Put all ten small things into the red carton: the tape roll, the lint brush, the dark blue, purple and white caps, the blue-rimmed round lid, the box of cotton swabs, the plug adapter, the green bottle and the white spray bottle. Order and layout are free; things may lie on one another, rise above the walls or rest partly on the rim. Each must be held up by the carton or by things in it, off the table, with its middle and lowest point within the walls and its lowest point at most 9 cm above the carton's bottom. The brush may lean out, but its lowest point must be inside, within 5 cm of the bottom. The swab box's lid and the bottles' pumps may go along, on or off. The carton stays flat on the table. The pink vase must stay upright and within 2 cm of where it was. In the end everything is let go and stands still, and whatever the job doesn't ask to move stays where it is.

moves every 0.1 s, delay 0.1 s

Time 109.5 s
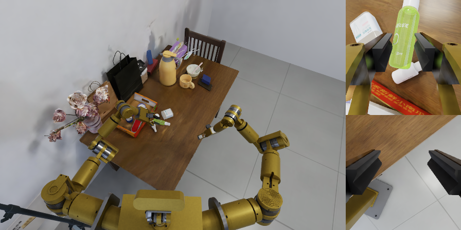C556 R555802404483595526592506539064e627745361 L475807438552582523497529404031e391757365

L477461500501491498490
L475461501501490498490
L474460502501490498490
L473460503501489498490
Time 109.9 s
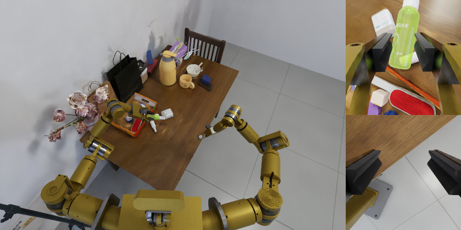C556 R555802404483595526592506539064e627745361 L465791438550581531511529405031e384755367

L473460502501488498490
L485476502501494499490
L496492502
hold
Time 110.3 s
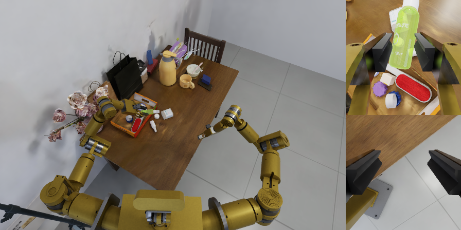C556 R555802404483595526592506539064e627745361 L456778439547579538524530408031e381752368

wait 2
L500501500499499500490e500500500
L500503500498497500490e501500500
L500506500497495500490e503499500
L500510500495493500490e504498500
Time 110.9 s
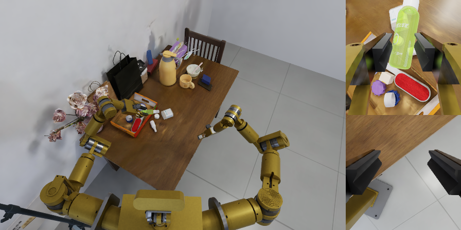C556 R555802404483595526592506539064e627745361 L456779439546580538526528408031e381751368

L500512500493491500490e506497501
L499514500492489500490e508496501
L498516500491487500490e509496501
L497518499490485501490e510495501
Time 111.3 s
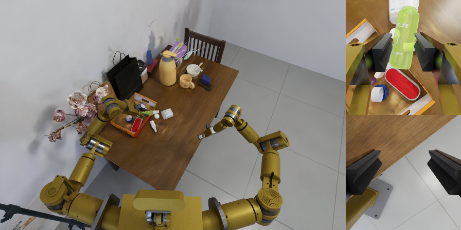C556 R555802404483595526592506539064e627745361 L455785439541584535541518410031e383750368

L496519499490483501490e511494501
L494519500491481501490e511495500
L492520500491479502490e512494500
L491519499491478502490e514492500
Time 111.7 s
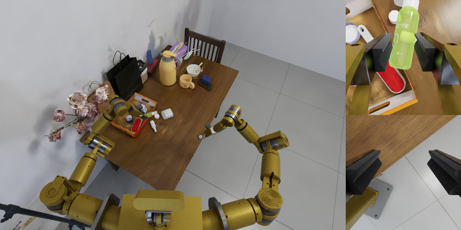C556 R555802404483595526592506539064e627745361 L452793439530590532564506424031e388748369

L489518499492476502490e514492500
L487517500493475503490e515492500
L485515500494474503490e516491499
L483514500495473503490e516491499
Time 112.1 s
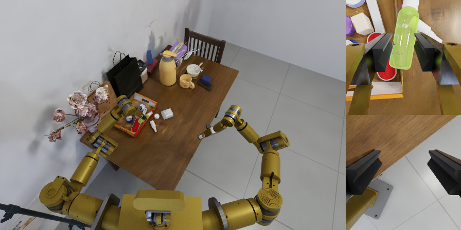C556 R555802404483595526592506539064e627745361 L447801439515594529588501453031e393745368

L482512500496473504490e516491499
L481509500498472504490e516490498
L479506501500472504490e515492498
L478504501501472504490e515492497
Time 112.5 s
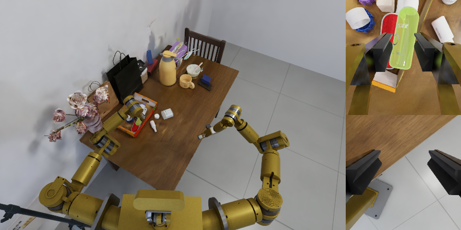C556 R555802404483595526592506539064e627745361 L438806440497596527600504495031e400741368

L478501500502472503490e514492497
L478498501504474503490e513493497
L479497501505475504490e513493497
L479496500505475504490e514492496
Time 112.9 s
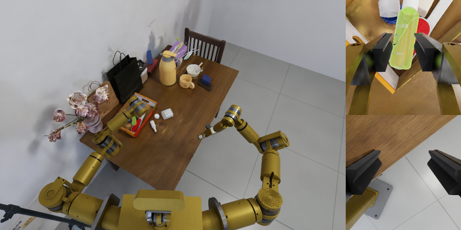C556 R555802404483595526592506539064e627745361 L428807440481595526592508537030e405738366

L479493501506477503490e513493496
L481492501507479503490e510495497
L483493499507481502490e510495497
L484491500506483502490e509496497
